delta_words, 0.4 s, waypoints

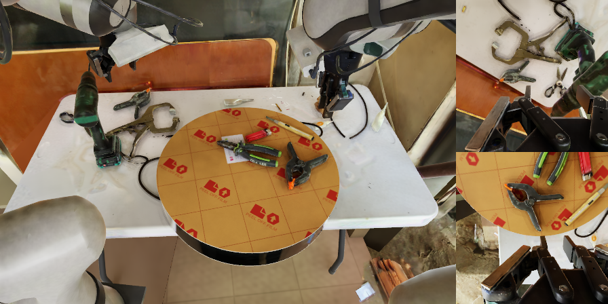R 222 440 524, 2 100 1, -11 -1 99, 31. L -279 423 651, -25 93 26, -70 1 -72, 68. Camera 694, -1 75 66, 100 1 0

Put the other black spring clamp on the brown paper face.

R right 90 up 55 near 18 tipnear 1 ccw 20 tipleft 1 close 1 L left 17 down 53 away 64 tipnear 2 ccw 21 tipright 3 close 7
